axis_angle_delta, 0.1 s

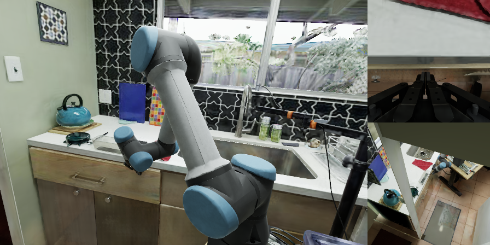R 549 -53 188, 21 -45 -87, -90 -44 1, 1. Camera -123 483 703, 59 -76 -27, -78 -62 7

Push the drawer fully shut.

position: 0.2 -0.3 0.1; rotation: -0.31 -0.93 0.20 0.2; gripper: 0.0
